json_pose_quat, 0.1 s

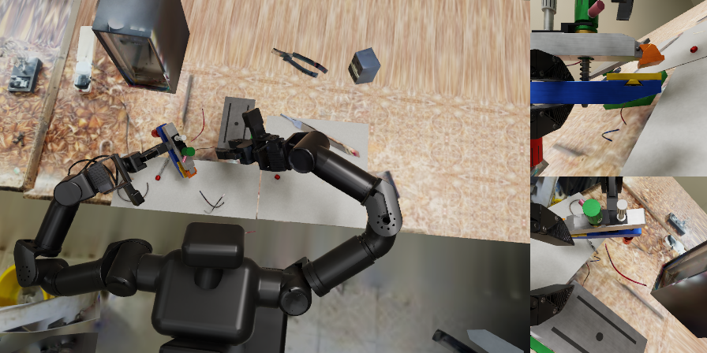R 414 38 203, 22 70 -68, 65 -63 -43, 51. L 423 228 150, 67 -65 -36, 16 60 -78, 26. Camera -20 -146 1445, 28 3 -96, 13 -99 0
{"right": {"position": [0.414, 0.038, 0.203], "rotation": [0.322, -0.871, -0.288, -0.234], "gripper": 0.051}, "left": {"position": [0.423, 0.228, 0.150], "rotation": [0.363, -0.093, 0.818, -0.436], "gripper": 0.026}}

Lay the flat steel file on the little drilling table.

{"right": {"position": [0.418, 0.025, 0.197], "rotation": [0.320, -0.869, -0.295, -0.237], "gripper": 0.052}, "left": {"position": [0.417, 0.226, 0.150], "rotation": [0.353, -0.107, 0.814, -0.449], "gripper": 0.000}}
